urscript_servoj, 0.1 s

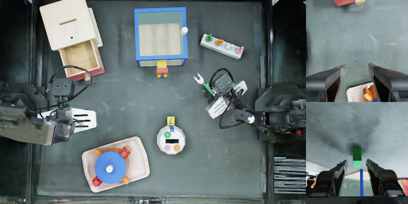R joints 4 -8 67 -86 32 131, 92 -206 28, 50 42 -76, -65 76 0, 37. L joints -10 -16 35 10 73 -106, -13 219 144, 17 0 -99, 5 -100 1, 36. Camera 0 -2 870, 5 0 -100, 1 -100 0
servoj([0.0642, -0.1324, 1.1727, -1.4960, 0.5557, 2.2913]) # right
rq_move(101) # right
servoj([-0.1735, -0.2860, 0.6160, 0.1765, 1.2790, -1.8586]) # left
rq_move(106) # left

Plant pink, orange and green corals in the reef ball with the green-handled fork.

servoj([0.0642, -0.1324, 1.1723, -1.4943, 0.5557, 2.2919]) # right
rq_move(255) # right
rq_move(107) # left
